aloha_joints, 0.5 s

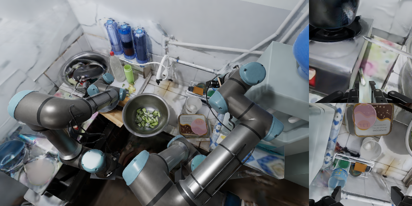R joints 45 -127 110 -94 -71 -41, 370 -350 426, 47 -1 -88, 1 100 0, 88. L joints 78 -77 121 -109 -46 53, 451 516 104, -13 74 -65, 97 22 5, 20. Camera -114 -50 1077, 49 3 -87, 6 -100 -1
[1.358, -1.346, 2.105, -1.907, -0.801, 0.933, 0.23, 0.786, -2.211, 1.917, -1.640, -1.237, -0.712, 1.00]

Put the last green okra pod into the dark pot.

[1.320, -1.312, 2.133, -1.938, -0.754, 0.985, 0.24, 0.786, -2.211, 1.917, -1.640, -1.237, -0.712, 1.00]
